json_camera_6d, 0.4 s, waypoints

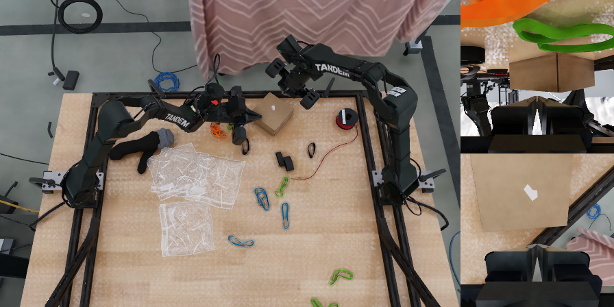R 183 -205 1156, -20 22 96, -74 -67 0, 0. L 90 -118 1112, 95 4 32, -8 -93 35, 0. Camera 1043, 0 -38 -92
{"right": {"position": [0.183, -0.205, 1.156], "rotation": [-0.644, 0.707, -0.293, -0.739, -0.673, 0.002], "gripper": 0.000}, "left": {"position": [0.090, -0.118, 1.112], "rotation": [-0.315, 0.356, 0.880, -0.078, -0.934, 0.350], "gripper": 0.000}}

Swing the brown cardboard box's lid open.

{"right": {"position": [0.183, -0.205, 1.156], "rotation": [-0.644, 0.707, -0.293, -0.739, -0.673, 0.002], "gripper": 0.000}, "left": {"position": [0.090, -0.116, 1.116], "rotation": [-0.313, 0.362, 0.878, -0.078, -0.931, 0.356], "gripper": 0.000}}
